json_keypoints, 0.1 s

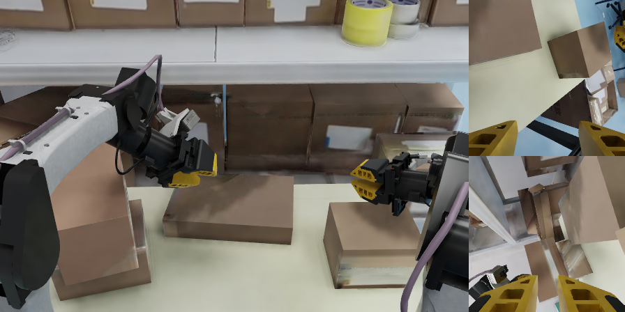R 406 -248 207, 54 80 -27, -28 -13 -95, 13. L 360 47 248, 20 -71 -67, -29 -70 65, 44. Camera -248 -24 740, 80 2 -60, 2 -100 0
{"right": {"points": [341.1, -343.9, 239.3, 411.2, -246.4, 223.1, 401.7, -250.6, 191.3]}, "left": {"points": [335.6, 132.1, 328.2, 350.5, 24.2, 268.6, 369.3, 68.9, 226.7]}}

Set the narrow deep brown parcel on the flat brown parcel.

{"right": {"points": [344.8, -309.4, 240.3, 408.5, -209.4, 216.7, 398.1, -214.0, 188.5]}, "left": {"points": [317.4, 167.5, 344.1, 337.0, 66.4, 277.1, 357.1, 104.6, 246.3]}}
